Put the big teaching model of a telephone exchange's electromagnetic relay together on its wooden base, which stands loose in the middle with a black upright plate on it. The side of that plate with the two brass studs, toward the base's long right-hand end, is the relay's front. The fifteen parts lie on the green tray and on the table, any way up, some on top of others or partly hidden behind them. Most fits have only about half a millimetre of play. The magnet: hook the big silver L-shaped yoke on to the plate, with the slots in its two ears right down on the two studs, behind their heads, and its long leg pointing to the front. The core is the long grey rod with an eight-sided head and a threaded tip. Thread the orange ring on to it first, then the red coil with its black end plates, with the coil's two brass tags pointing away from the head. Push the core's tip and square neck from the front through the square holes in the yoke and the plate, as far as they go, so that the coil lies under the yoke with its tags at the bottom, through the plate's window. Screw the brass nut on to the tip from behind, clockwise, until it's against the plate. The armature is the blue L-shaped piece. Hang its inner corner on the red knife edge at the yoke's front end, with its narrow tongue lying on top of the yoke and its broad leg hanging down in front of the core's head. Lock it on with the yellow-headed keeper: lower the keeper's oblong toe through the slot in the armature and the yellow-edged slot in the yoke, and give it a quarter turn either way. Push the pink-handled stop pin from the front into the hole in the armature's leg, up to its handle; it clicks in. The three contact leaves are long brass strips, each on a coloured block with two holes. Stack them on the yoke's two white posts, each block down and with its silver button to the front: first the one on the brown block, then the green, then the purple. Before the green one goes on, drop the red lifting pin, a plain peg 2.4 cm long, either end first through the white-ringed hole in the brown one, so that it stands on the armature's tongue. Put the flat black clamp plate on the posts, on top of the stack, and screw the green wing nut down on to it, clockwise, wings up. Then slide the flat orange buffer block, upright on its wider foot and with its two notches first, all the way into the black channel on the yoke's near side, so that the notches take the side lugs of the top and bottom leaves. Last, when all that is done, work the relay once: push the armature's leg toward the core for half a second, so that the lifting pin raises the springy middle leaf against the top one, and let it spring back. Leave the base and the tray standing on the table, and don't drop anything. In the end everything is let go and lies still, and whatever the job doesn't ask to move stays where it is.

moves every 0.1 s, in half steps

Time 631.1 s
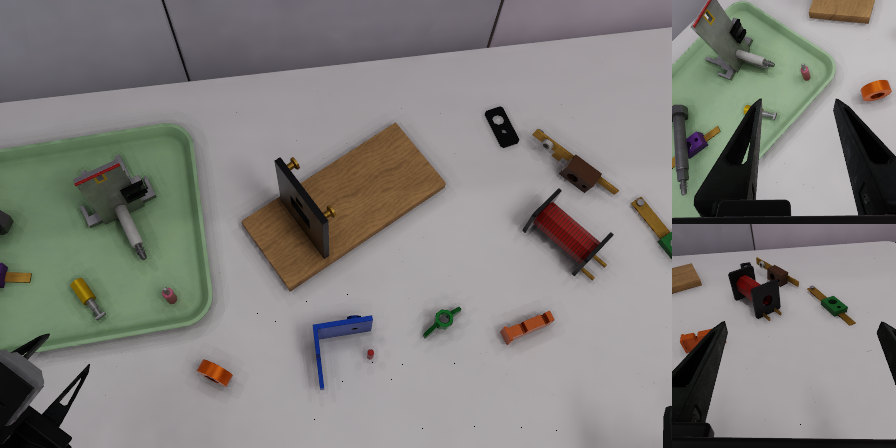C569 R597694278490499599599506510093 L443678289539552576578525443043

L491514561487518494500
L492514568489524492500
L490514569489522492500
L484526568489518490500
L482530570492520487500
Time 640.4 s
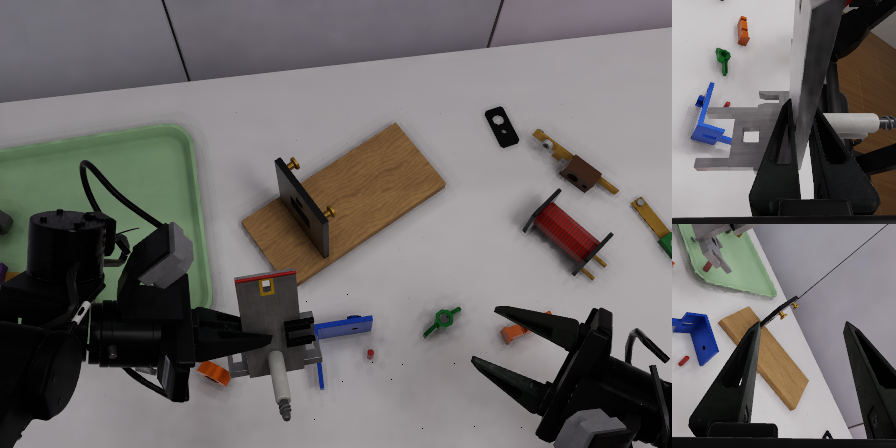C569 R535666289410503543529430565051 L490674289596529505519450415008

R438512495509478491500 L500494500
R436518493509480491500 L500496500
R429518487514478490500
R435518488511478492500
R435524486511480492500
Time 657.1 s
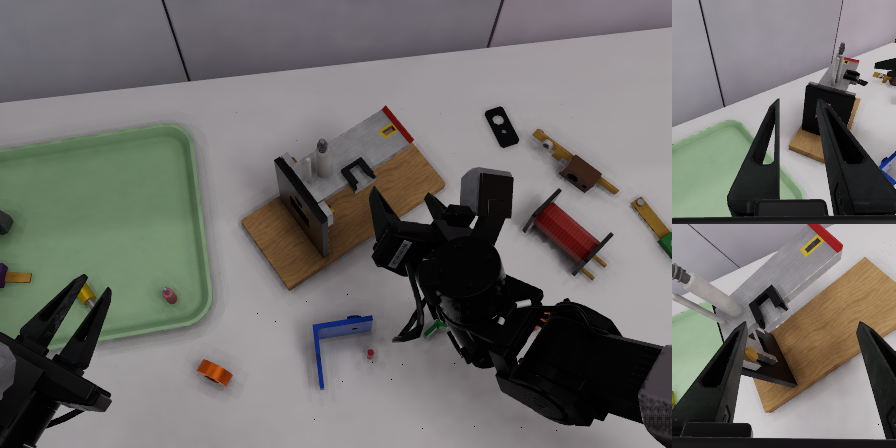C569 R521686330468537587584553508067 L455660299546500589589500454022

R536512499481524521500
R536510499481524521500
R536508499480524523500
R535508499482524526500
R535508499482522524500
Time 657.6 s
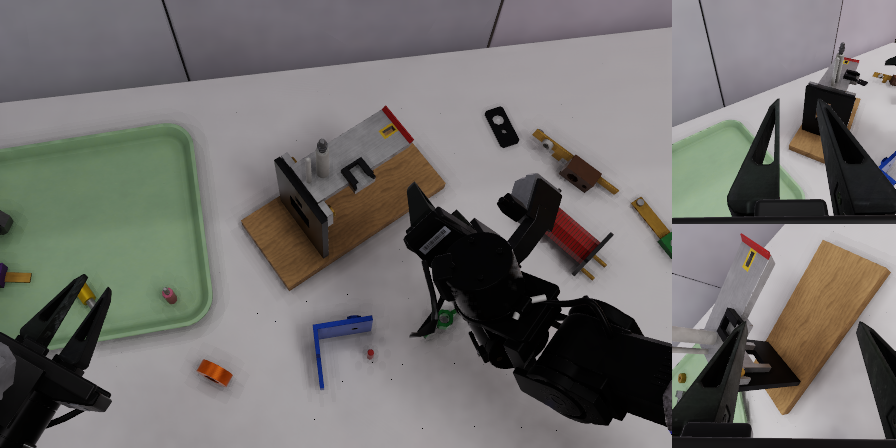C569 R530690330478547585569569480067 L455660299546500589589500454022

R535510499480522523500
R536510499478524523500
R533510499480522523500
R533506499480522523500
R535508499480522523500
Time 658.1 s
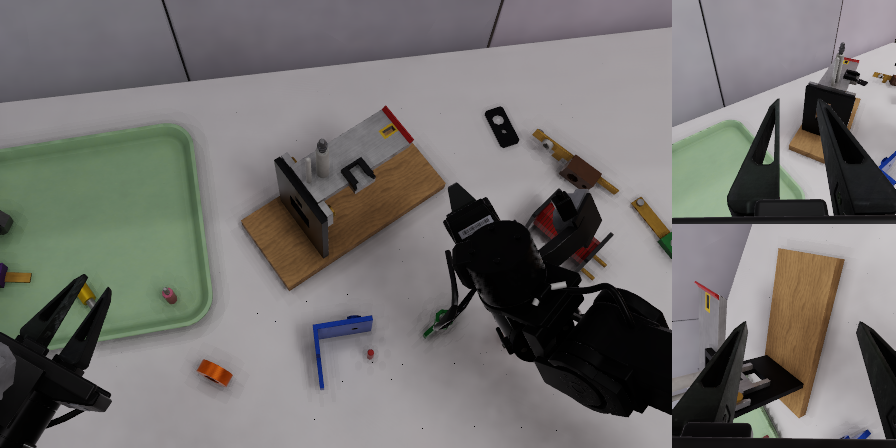C569 R539693329485559579546575453067 L455660299546500589589500454022

R534506501480524525500
R535508499480524525500
R533508499480522523500
R535508499480522523500
R534506501480524525500
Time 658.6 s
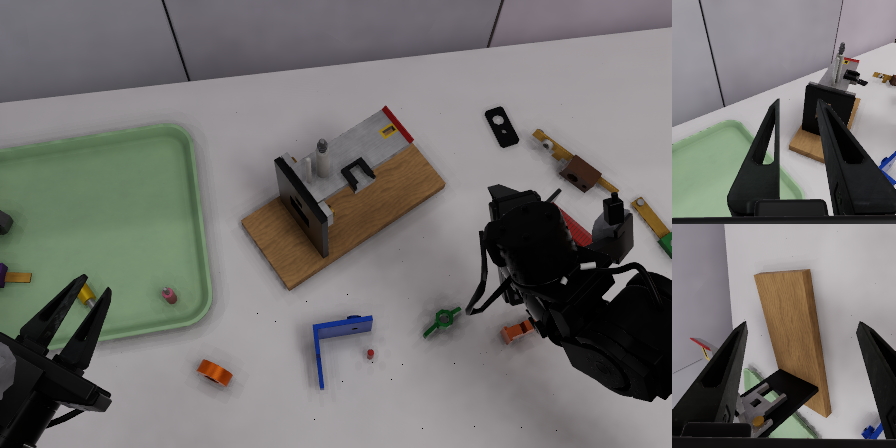C569 R547697329487570570517571432067 L455660299546500589589500454022

R534508501480524525500
R534508501482524524500
R534508501480524523500
R535508499480524525500
R534508501480524525500
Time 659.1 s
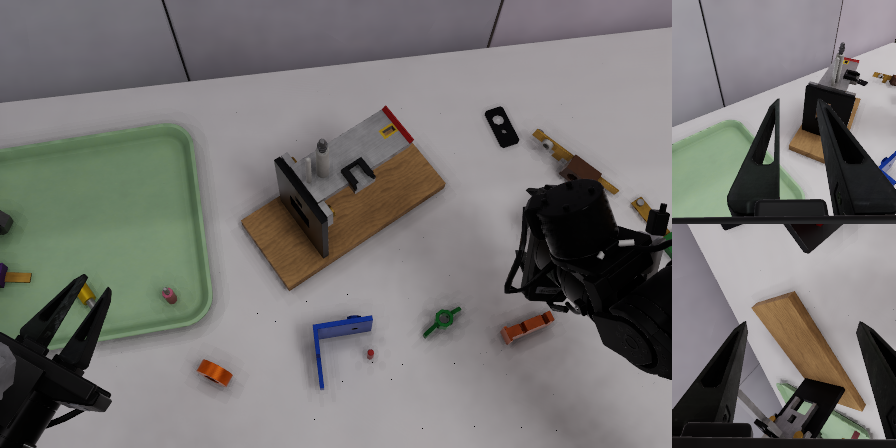C569 R556699329485579560486558420067 L455660299546500589589500454022

R535510499480522523500
R536510501480524523500
R536510501480524525500
R534510501480524525500
R536512501480524523500
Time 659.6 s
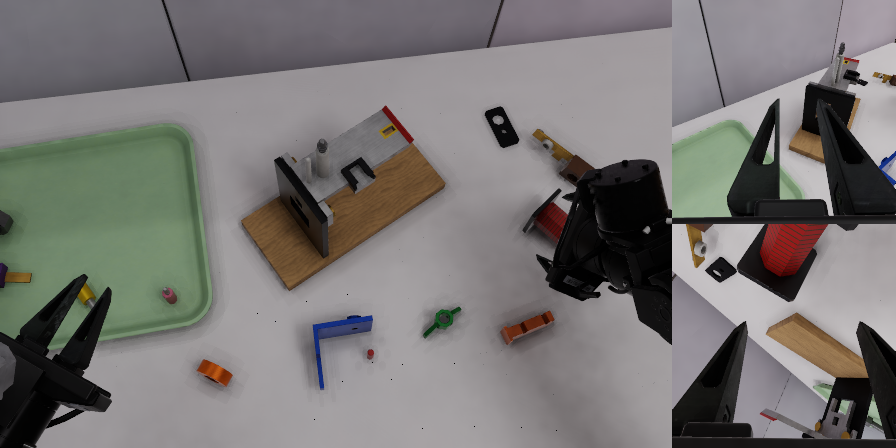C569 R565703329478585549458537417067 L455660299546500589589500454022

R536512499480524523500
R536512499478524523500
R532512501481522521500
R528510502485520520500
R522510501485516516500
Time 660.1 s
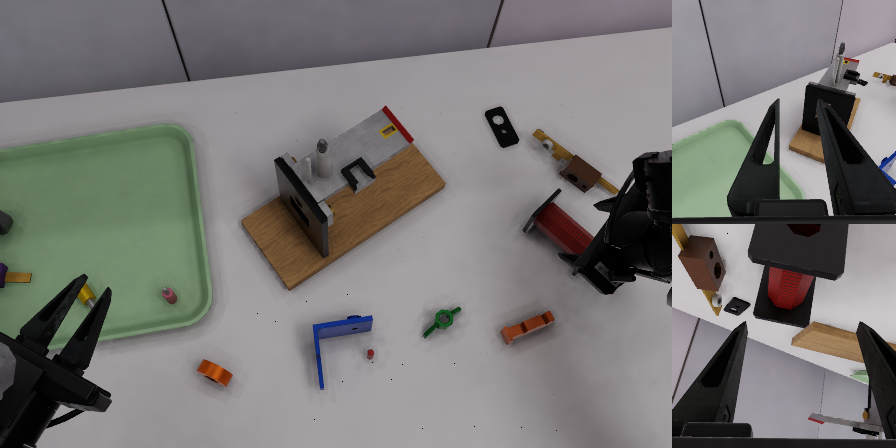C569 R572704328470586541437514424067 L455660299546500589589500454022

R512508500491508509500
R508508501493506507500
R510508501493508509500
R514508500491510509500
R514508500490510511500
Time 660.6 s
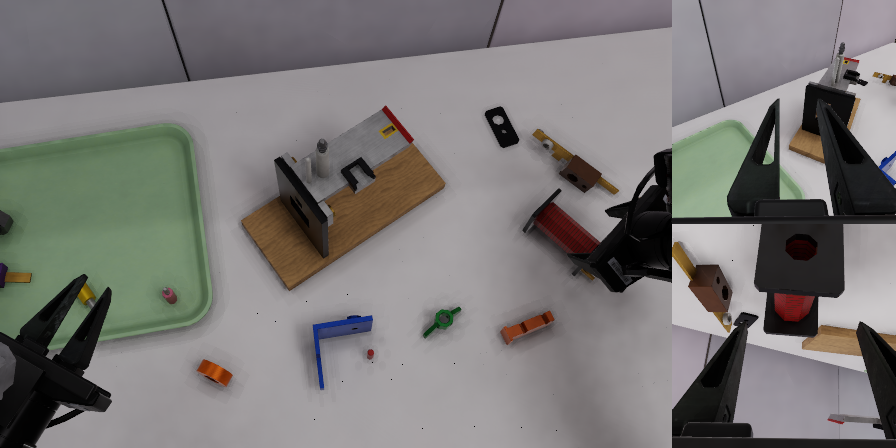C569 R575706328467587537431505428067 L455660299546500589589500454022

R514508500490510511500
R510506501493506507500
R502504502
R500502502
hold
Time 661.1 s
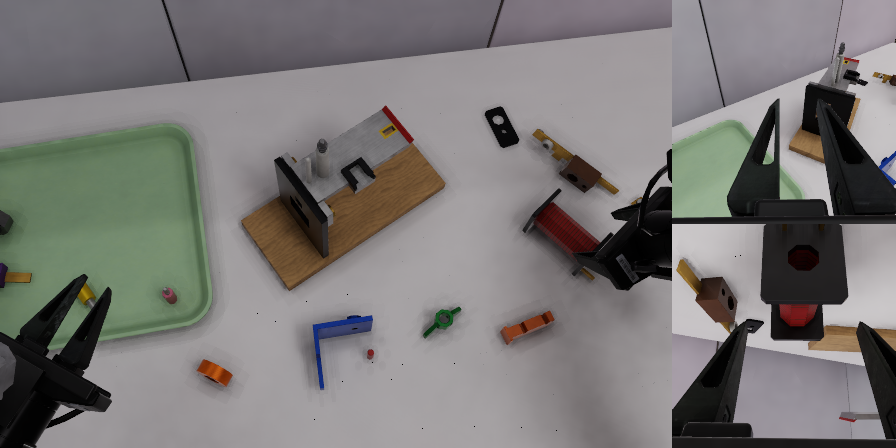C569 R577706328465587536428500430067 L455660299546500589589500454022

hold
R489522508500500500488
R482536515500500500488
R480544513496500497493
R486542510
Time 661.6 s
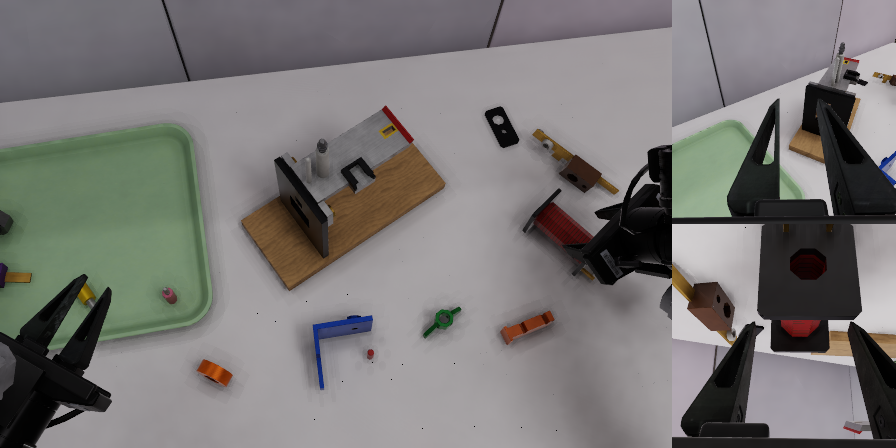C569 R574711331465586537428500431056 L455660299546500589589500454022

R489534508
R491530505
R493524503
R493520503
R495518503
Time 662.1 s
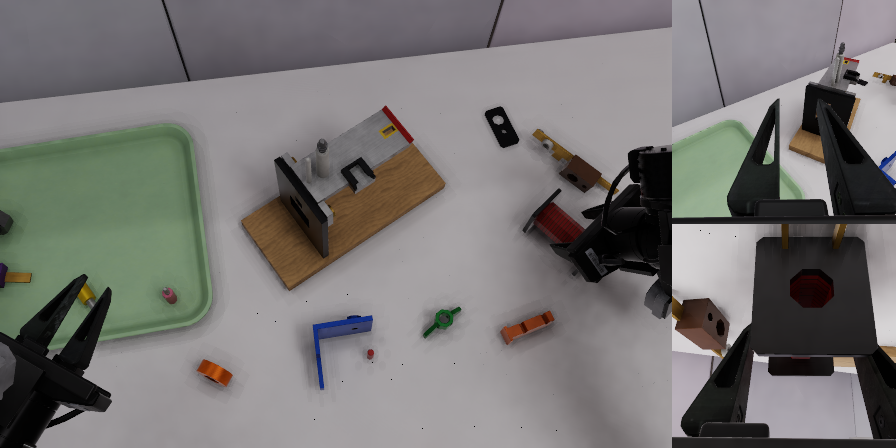C569 R572716333465586536428500431056 L455660299546500589589500454022

R493518503
R496520501
R496516501
R498510498
R498506498
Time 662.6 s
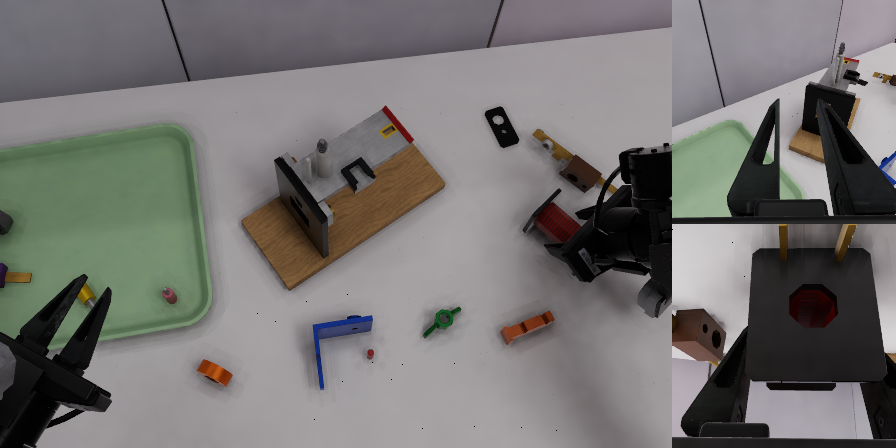C569 R572718334465587536428500430056 L455660299546500589589500454022

R500504498500500500460
R500504498500500500460
R500504498498500500460
R500502498498500500470
R500502500500500500469
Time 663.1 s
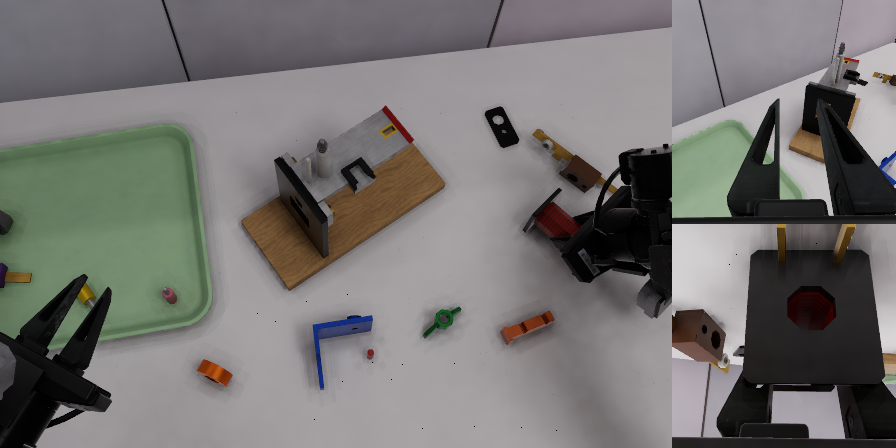C569 R571718334465586536428500430032 L455660299546500589589500454022

R500502498500500500469
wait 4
R500468500
R500432500502498498490
R493430503511482496490
R486436512521468495490
R487468506519466493490
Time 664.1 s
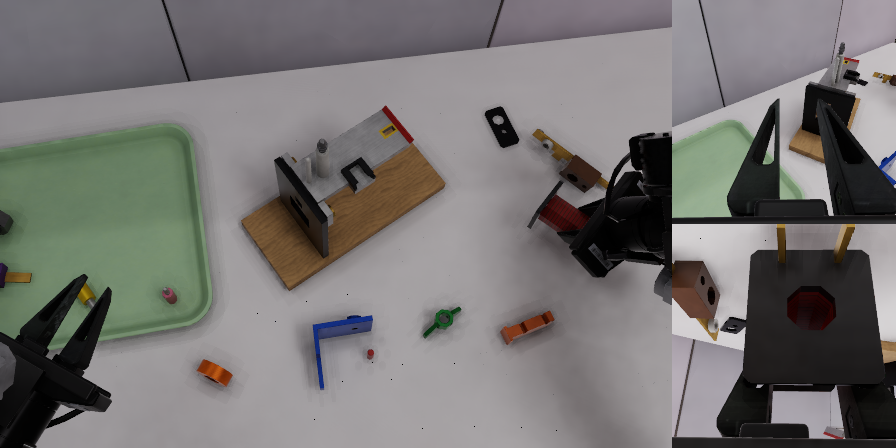C569 R571710333464587534439506421032 L455660299546500589589500454022

R489488504517466492490
R490494502517466492490
R491496505518466490490
R490496502520466491490
R490496502519466493490
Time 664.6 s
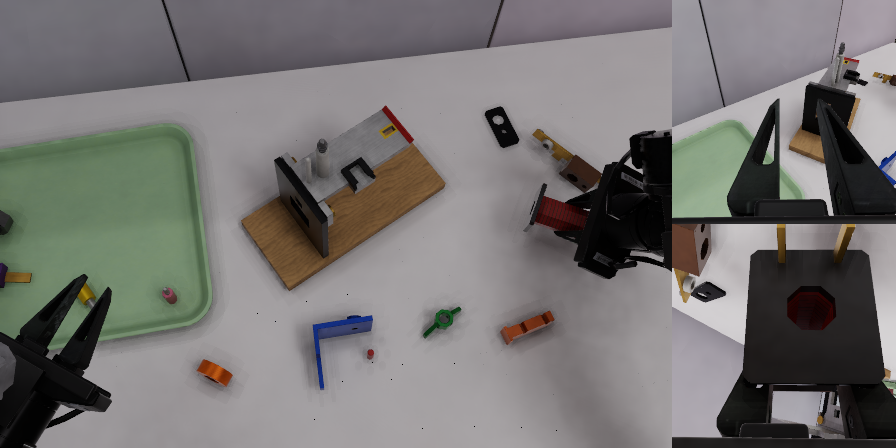C569 R568709334461585536468524408032 L455660299546500589589500454022

R490498501517466492490
R492496503519466493490
R490496502519468493490
R492498503520468491490
R490496502522466491490
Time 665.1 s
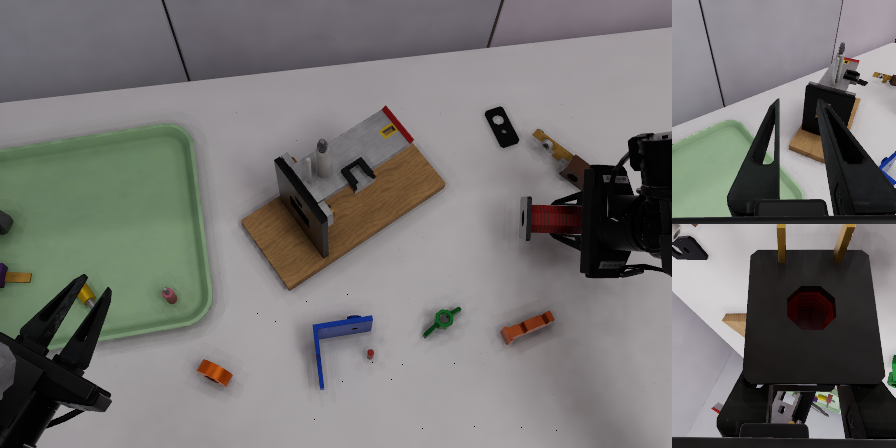C569 R566709333457583537499540408032 L455660299546500589589500454022

R490496502521468493490
R490498501519468493490
R490498501520468491490
R490496502522468491490
R490496502523468493490
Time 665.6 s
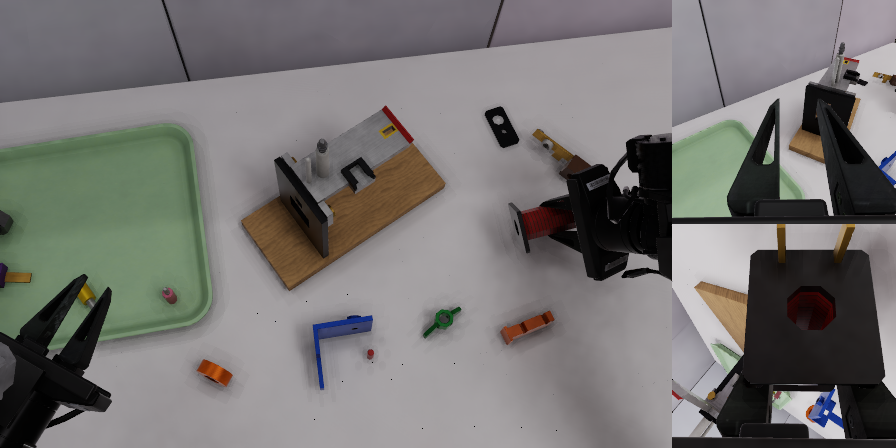C569 R564710333453580538529554421032 L455660299546500589589500454022

R490496501523468493490
R492496501521468493490
R492496501523468493490
R492496503524468491490
R492496501524470491490
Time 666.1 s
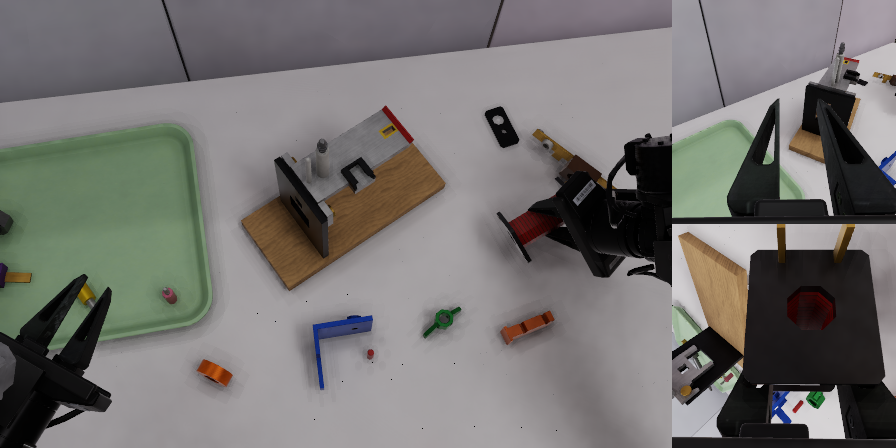C569 R562710333449577538554564445032 L455660299546500589589500454022

R490496502523470493490
R490496501525470494490
R492496501525470494490
R492496501525470494490
R492494501525470494490
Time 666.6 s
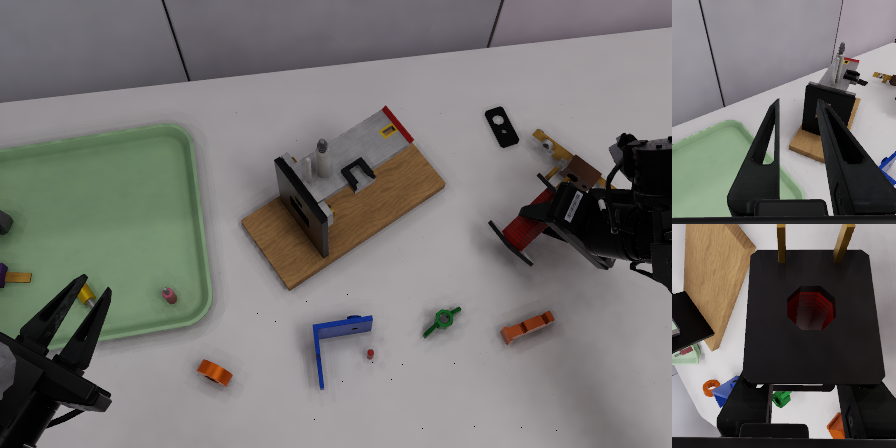C569 R559710332443572539570568477032 L455660299546500589589500454022

R492494501525470494490
R492494501525470494490
R492494501527472494490
R492496501527472494490
R492496501527472492490
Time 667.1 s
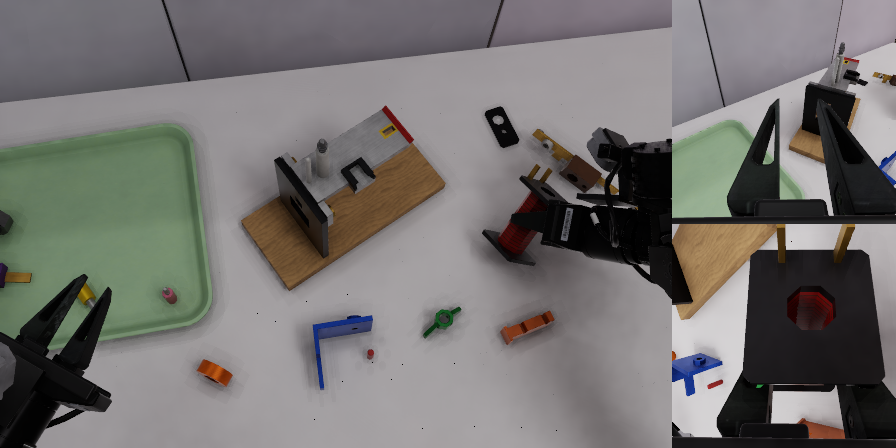C569 R557710331438568539577563512032 L455660299546500589589500454022

R492494501527472494490
R492494499527472494490
R492496499527472494490
R492494499529472494490
R492494501529472494490
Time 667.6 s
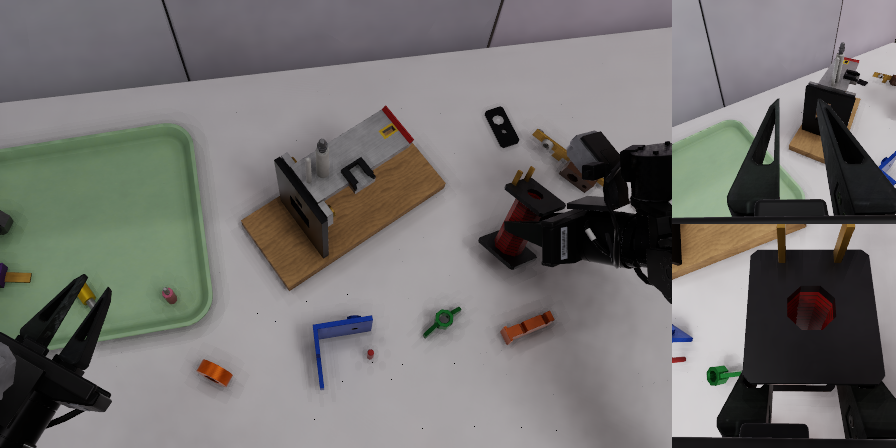C569 R556710331432563538573551546032 L455660299546500589589500454022

R492494499529474494490
R492494501529474494490
R492494499529474494490
R492492499529474496490
R492494499531474496490
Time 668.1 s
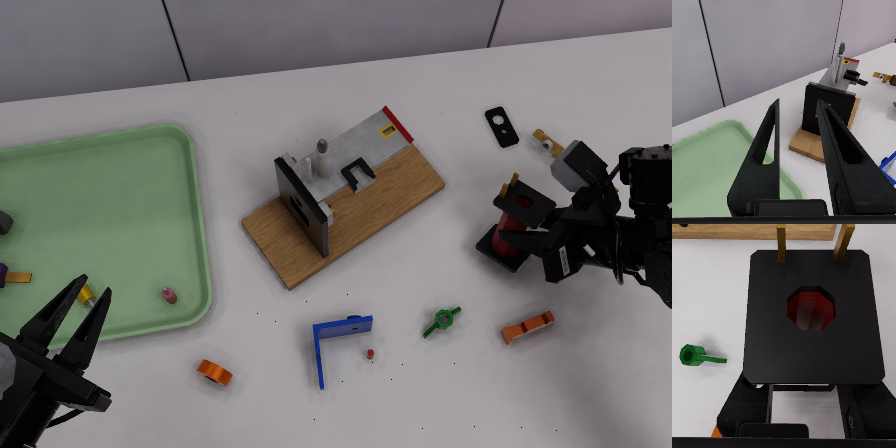C569 R554710330427557537561531573032 L455660299546500589589500454022

R492494499531474494490
R494494497531474494490
R492492499531474496490
R494492499531476496490
R494494499531476494490
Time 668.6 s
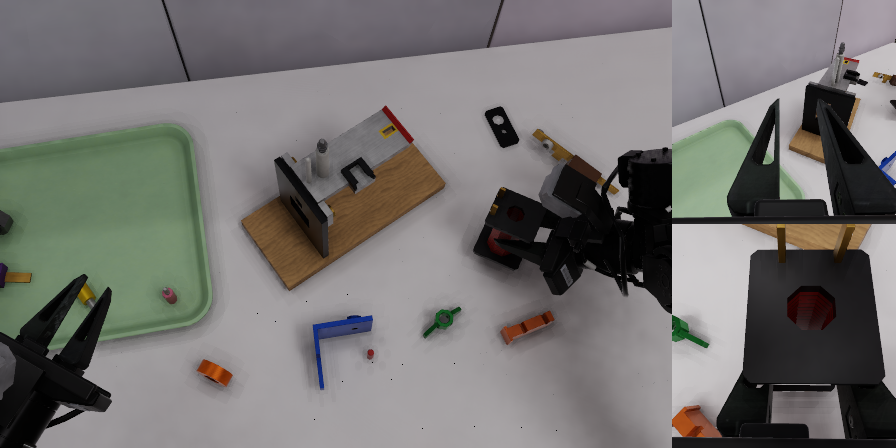C569 R552710329422552534543505590032 L455660299546500589589500454022

R496494499518486499490
R498494502506496501490
R500494502
R500494502
R499494504
R499494504
R500496502
hold
R500510500
R500520500
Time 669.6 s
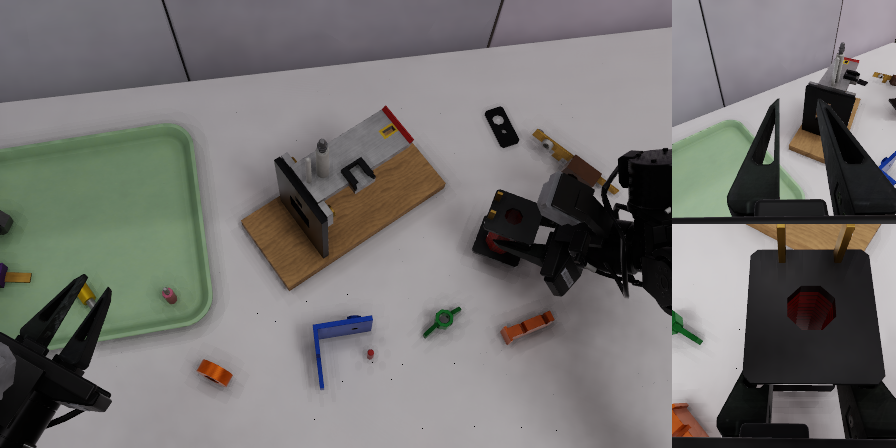C569 R552710329420550534539500592032 L455660299546500589589500454022

R500526498
R500524498
R500520500
R500514500
R500514500
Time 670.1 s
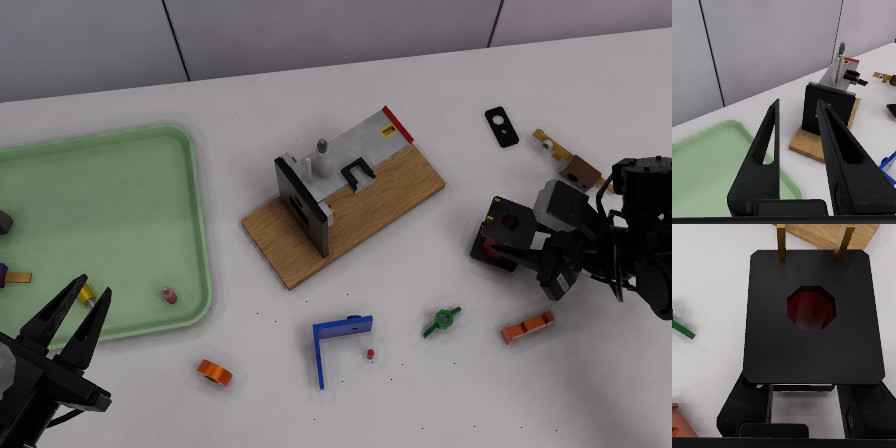C569 R552714329420550534539500592032 L455660299546500589589500454022

R500516498
R500520498
R500514498
R500508500
hold
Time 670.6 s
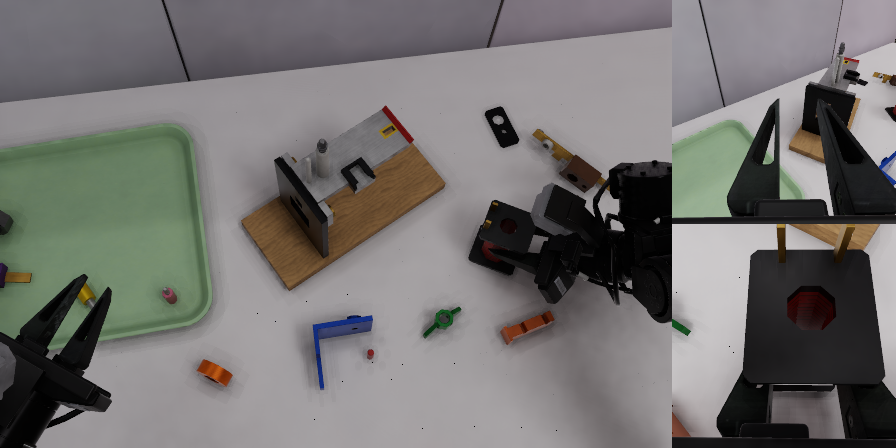C569 R552716329420550534539500592032 L455660299546500589589500454022

hold
hold
R502502500498500500517
R502502500498500500517
R500502500498500500514
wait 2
